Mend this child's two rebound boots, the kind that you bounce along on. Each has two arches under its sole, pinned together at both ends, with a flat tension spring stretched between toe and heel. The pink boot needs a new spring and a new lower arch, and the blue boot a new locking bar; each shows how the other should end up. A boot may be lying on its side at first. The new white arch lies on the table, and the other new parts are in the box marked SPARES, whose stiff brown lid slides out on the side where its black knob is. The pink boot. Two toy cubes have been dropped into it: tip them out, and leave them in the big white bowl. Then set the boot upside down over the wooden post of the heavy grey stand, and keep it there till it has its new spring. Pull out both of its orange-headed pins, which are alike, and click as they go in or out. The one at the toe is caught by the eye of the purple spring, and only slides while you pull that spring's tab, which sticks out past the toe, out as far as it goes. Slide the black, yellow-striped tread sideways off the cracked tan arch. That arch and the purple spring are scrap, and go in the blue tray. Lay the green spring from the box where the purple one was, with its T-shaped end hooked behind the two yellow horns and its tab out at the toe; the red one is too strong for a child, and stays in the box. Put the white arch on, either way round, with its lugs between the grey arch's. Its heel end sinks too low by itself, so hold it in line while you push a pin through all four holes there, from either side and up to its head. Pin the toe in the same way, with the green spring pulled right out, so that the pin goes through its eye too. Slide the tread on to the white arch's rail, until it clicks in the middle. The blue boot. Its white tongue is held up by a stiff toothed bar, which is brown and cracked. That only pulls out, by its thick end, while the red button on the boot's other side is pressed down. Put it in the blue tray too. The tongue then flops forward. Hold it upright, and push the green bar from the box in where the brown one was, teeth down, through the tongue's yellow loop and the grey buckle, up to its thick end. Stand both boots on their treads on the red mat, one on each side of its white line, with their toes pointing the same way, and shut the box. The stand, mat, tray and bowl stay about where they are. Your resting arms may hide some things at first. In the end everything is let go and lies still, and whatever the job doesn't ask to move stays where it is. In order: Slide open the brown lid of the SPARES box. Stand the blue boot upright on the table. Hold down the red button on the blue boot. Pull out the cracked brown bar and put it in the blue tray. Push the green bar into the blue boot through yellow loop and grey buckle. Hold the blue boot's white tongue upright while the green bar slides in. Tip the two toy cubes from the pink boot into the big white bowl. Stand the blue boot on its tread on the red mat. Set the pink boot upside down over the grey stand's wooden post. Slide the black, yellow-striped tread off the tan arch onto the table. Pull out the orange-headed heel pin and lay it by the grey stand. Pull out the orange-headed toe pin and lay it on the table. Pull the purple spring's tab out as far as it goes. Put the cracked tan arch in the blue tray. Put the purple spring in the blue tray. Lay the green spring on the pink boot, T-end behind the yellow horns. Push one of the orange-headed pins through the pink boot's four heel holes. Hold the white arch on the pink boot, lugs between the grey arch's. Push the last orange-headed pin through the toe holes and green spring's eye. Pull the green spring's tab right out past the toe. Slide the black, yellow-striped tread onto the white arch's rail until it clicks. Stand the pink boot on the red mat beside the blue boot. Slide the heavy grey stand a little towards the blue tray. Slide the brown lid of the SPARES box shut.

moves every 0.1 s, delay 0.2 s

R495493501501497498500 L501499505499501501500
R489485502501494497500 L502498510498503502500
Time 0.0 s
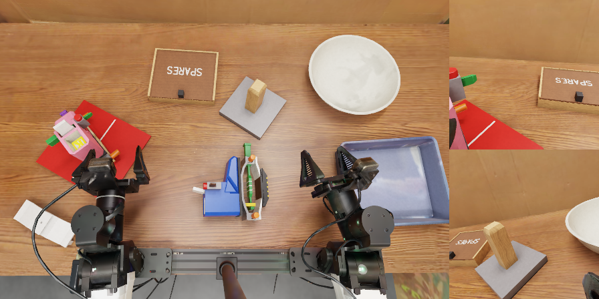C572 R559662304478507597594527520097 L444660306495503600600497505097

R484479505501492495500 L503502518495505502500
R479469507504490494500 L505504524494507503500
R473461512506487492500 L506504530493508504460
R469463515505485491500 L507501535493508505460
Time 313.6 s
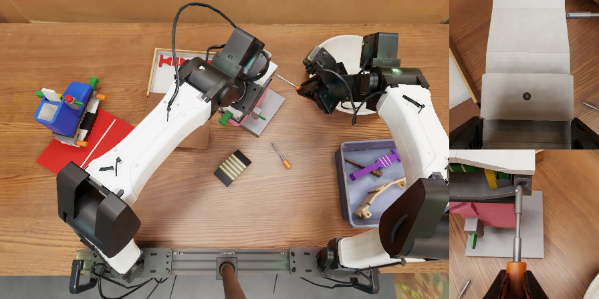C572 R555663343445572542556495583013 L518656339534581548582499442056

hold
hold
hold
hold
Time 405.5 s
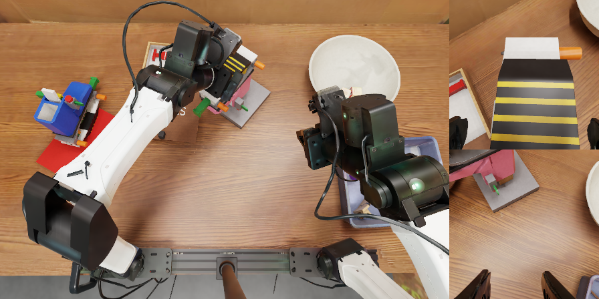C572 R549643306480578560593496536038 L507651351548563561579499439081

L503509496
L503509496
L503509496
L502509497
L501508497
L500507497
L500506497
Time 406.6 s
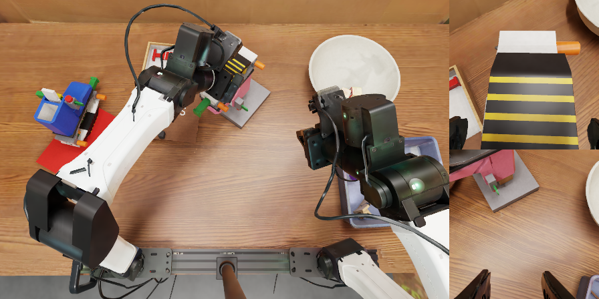C572 R549643306480578560593496536038 L507653350549564559578497438081

L500500500501500500478
L500500500501500500478
L500499500501500500490
L500498500
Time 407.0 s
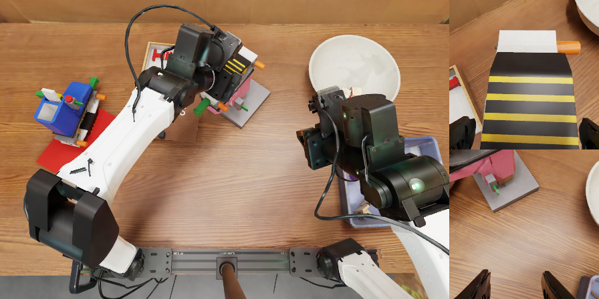C572 R549643306480578560593496536038 L507654350549564559578497438065

L500498500
L499498500
L497498501501499500460
L495497502501499500460
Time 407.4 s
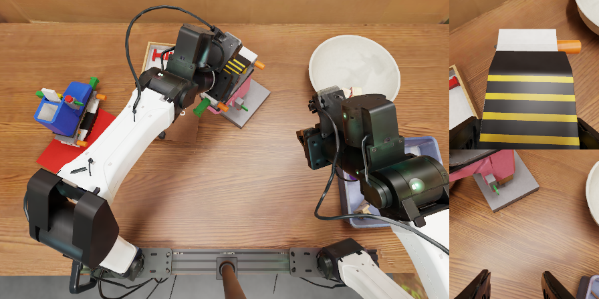C572 R549643306480578560593496536038 L507654350549564559578497438060

L496497502500499500460
L497497501501500500460
L497497501501500500460
L498497501
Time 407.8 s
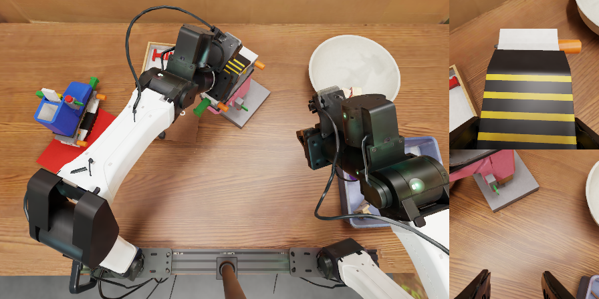C572 R549643306480578560593496536038 L507654350549564559578497438056

L497497501
L497497501
L498497501
L498497501
L498497501
L499497501
L499498501
L499498501
L499498501
L499498501
L499498501
L499498501
L499498501
L499498501
L499498501
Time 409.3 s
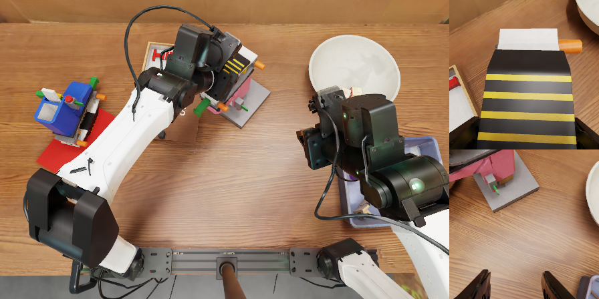C572 R549643306480578560593496536038 L507654350550564559578497438056

L499498501
L500498500
L500498500
hold
L500498500
L500498500
L500498500
hold
L500498500500500500525
L500498500500500500525
L500498500500500500521
L502498499
L503498499
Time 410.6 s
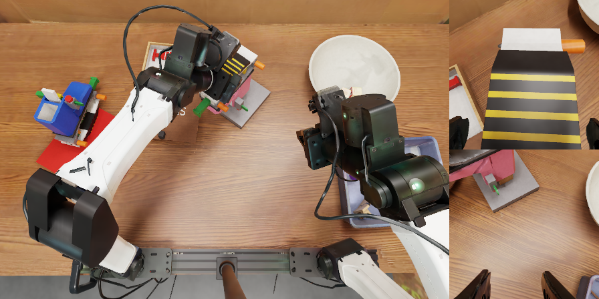C572 R549643306480578560593496536038 L506654351549564559579497438080

L503498499
R493502500499502508500 L500487495502500499500
R487504499497504515500 L498476492504501498500
R484509500495507521528 L494472488504500498500
R482510501494508524528 L491476485
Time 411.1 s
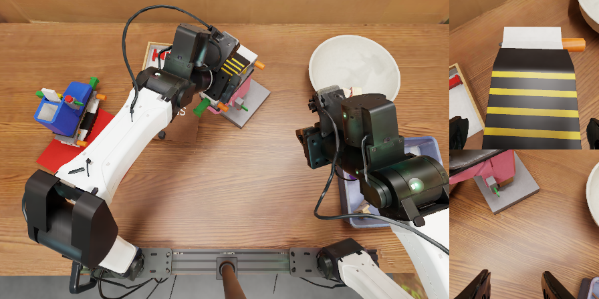C572 R548643307478576561594500534038 L506652350549563560579497438080

R481512503494509525513 L483485484500497500500
R480513503494510526500 L475491483499493501500
R481514503493510527500 L468498483499489501500
R482513503492510527500 L464507481499485501500
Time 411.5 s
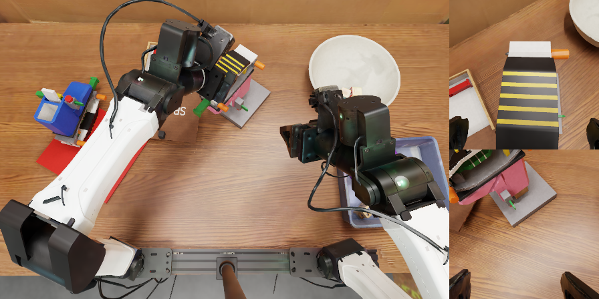C572 R541647310466571562594522526066 L502640345549559564580499439080

R478515502491509526500 L462515481497484501500
R474518500490508526500 L462517483497483501500
R476519501490508526500 L462515484498483501500
R477520501489508526500 L462514483499483501500
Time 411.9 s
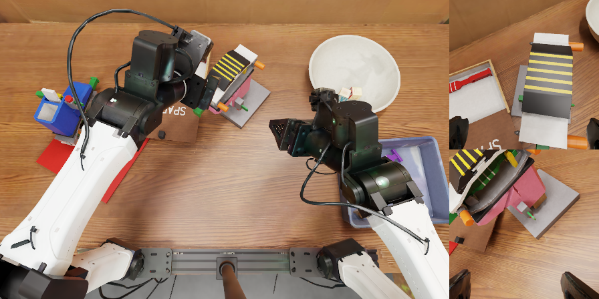C572 R536651313457563565589543517066 L492637340541557571586501449080

R479521502489509525500 L462514483499483501500
R479522502489509525500 L462514483499483501500
R481522504489510524500 L462515483498484500500
R484523506489512524500 L462516483498484500500
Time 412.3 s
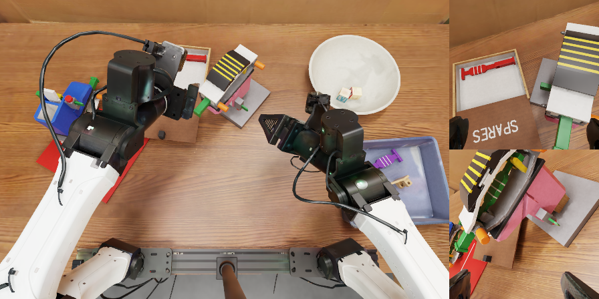C572 R527655317448550569573568507066 L479636334528554580594502466080

R485523506489512524500 L463516482497484501500
R485524506489512523500 L464517481497484501500
R486524507489512523500 L463517482497484501500
R487524508490513523500 L462517482497484500500
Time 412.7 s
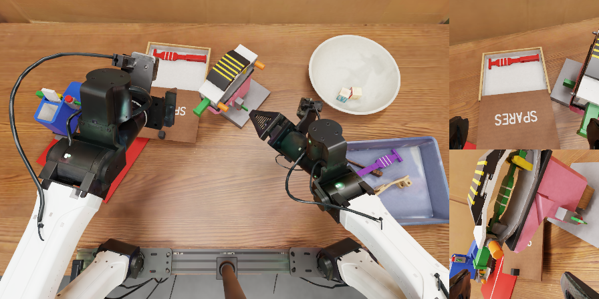C572 R521659320443539572556583500066 L469634329517551585598503479080

R488525509490513523500 L463517482497484500500
R488526509489513523500 L464517482497484500500
R488525510489513523500 L465517483497484500500
R488524510490513523500 L465517483497484500500
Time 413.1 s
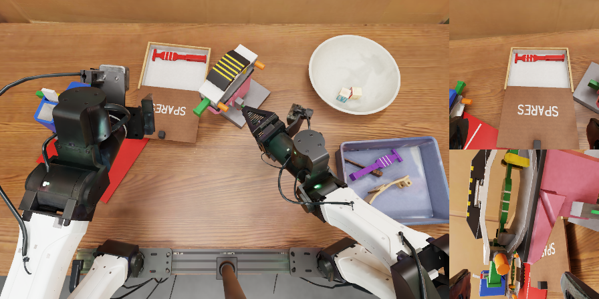C572 R515662324442525577532594494066 L457632324503548588600503495080

R487519512492512523500 L465518483497485500500
R485516513494511523500 L465518483497485500500
R486513514496508517500 L465518483496486501500
R486509515498505511500 L466518483496487502500
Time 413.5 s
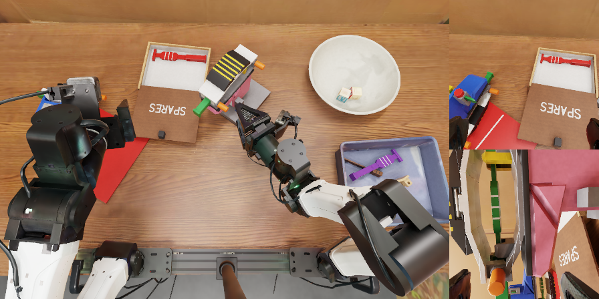C572 R508665328445513582506599489066 L445630318489544589599503511080

R493504518499505506500 L468518484496488501500
R498504518500504503500 L471518485496489499500
R500502513500504501500 L471518486496490499500
R499498509 L471518487496490499500
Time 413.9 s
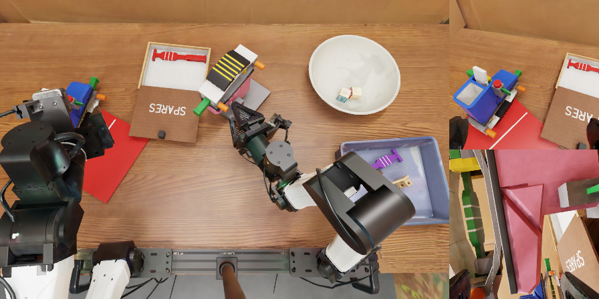C572 R505671332448511585496599485066 L432628311472540587596502529080

R500495508501502502500 L471518487496490499500
R499495507 L472517487496491499500
R499495507 L471517488496491498500
R498495506 L471517488497491498500
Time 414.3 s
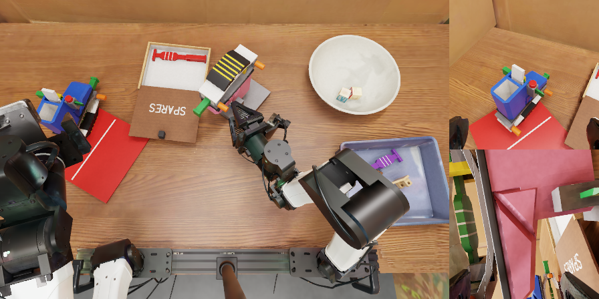C572 R506672333448511585496599485066 L421627306460537584590502543080

R499497505 L471509489498491498500
R500500503 L470503491500491499500
R501501502 L481502498500495499500
L480503498500495499500
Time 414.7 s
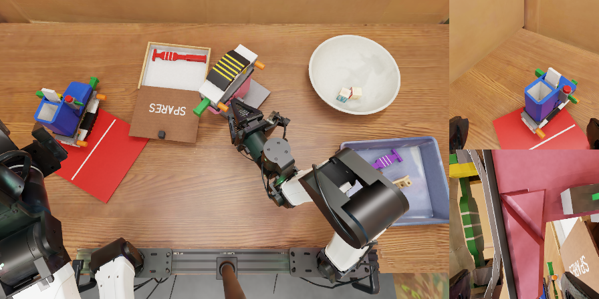C572 R505670334449509585494599486066 L410625300447535577582501557080

L474503495500493499500
L468503492500491499500
L471505494500493498500
L477506497500495498500
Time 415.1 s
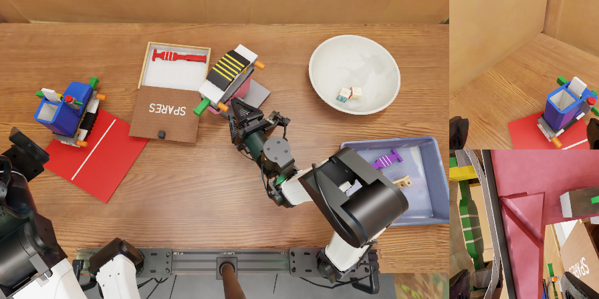C572 R505670335449509586494599486066 L401624295436533570574500567080

L481508499499497497500
L484510501499497497500
L486510502498498497500
L488510503499499497500
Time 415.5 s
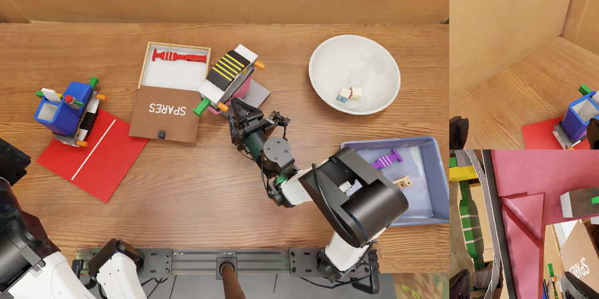C572 R505670335449509586494599486066 L395624293431533565569499573080

L488510502499499497500
L488510503499499497500
L488512503498499497500
L489512503498499497500
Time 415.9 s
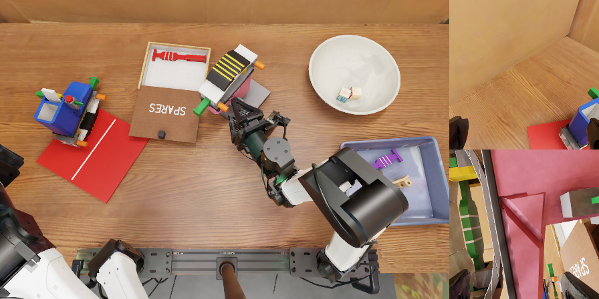C572 R505670335449509586494599486066 L392624291429533562566499575080

L491511504
L493510505
L494509505
L495509505
